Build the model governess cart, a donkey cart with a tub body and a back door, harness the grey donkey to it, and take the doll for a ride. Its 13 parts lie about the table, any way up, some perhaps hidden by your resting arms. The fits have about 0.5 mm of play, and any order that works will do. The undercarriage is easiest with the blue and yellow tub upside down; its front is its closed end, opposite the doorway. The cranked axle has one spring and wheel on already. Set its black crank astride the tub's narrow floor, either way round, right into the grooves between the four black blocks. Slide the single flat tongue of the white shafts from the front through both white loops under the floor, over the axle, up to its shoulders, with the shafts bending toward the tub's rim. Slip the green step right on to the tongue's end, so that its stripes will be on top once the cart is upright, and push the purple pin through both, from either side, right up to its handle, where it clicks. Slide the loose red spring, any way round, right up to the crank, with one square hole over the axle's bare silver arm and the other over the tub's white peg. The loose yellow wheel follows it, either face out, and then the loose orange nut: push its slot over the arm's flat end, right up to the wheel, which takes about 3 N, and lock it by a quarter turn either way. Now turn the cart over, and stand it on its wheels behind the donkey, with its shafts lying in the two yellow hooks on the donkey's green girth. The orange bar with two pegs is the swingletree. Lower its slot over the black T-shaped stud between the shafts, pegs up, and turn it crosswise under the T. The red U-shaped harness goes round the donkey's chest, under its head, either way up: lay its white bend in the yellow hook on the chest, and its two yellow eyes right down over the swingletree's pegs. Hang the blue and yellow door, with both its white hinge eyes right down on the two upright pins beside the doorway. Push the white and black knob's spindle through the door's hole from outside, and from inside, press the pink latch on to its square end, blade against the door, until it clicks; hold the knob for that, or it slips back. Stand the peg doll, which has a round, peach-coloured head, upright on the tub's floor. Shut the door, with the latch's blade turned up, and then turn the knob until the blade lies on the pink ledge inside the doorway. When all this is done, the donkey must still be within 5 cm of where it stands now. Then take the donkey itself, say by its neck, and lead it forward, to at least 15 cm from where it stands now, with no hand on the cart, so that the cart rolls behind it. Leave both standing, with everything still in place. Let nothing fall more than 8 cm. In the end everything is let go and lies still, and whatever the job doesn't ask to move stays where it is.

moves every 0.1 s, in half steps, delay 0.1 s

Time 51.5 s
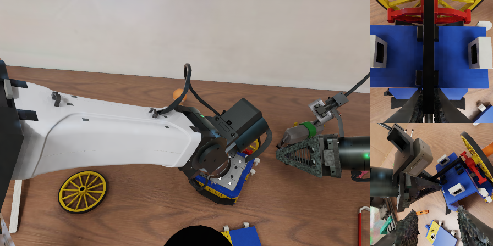C545 R550594322418547532556558559039 L524619328526587542585500447008

L506482503503500494492
L508482503503500494492
L508484503
L506488501
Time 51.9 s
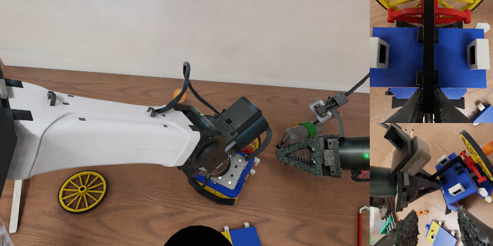C545 R550594322418547532556558559039 L524617328527587542585499447008

L506492501
L506494501
L504498502
hold
